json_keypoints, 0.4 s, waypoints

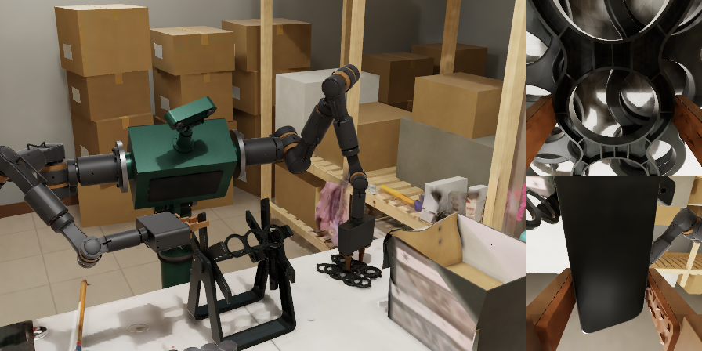R 606 -53 321, -18 98 0, -98 -18 -6, 33. L 477 484 32, -1 0 -100, -40 92 0, 59. Base. Head 19 44. Camera 1905 -373 932, -88 33 -34, 35 94 0
{"right": {"points": [627.0, -171.1, 320.4, 631.9, -48.3, 322.4, 579.3, -57.8, 319.5]}, "left": {"points": [478.2, 484.0, 151.5, 461.4, 519.9, 31.5, 493.4, 447.3, 31.6]}, "base": [0.0, 0.0, 0.000], "head": [0.336, 0.764]}

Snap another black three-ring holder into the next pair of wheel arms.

{"right": {"points": [630.7, -170.4, 321.4, 632.0, -48.2, 322.3, 586.6, -56.4, 321.4]}, "left": {"points": [478.3, 484.8, 156.2, 470.0, 501.7, 36.2, 485.2, 467.2, 36.3]}, "head": [0.335, 0.763]}
